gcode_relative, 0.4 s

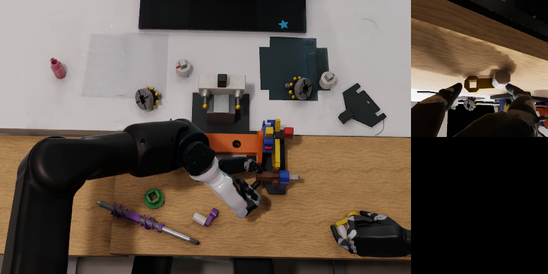R 380 -268 19, 65 34 -68, -49 87 -3, 58, tips 11 85 165, 13 159 178, -5 101 117, -19 108 113, -38 117 111. L 435 -79 71, 53 -75 -39, -59 1 -81, 17, tips 11 105 157, 12 150 161, 26 112 111, 34 109 111, 57 108 108. Camera 119 -9 1117, 35 3 -94, 10 -100 0

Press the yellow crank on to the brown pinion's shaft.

T1 G91 G1 X-0.3 Y1.5 Z-1.9 A0.4 B0.1 C-0.1 S44.0
T1 M100 (index) -0.6 -4.0 0.3
T2 G91 G1 X0.0 Y0.0 Z0.2 A0.0 B0.0 C0.0 S0.0
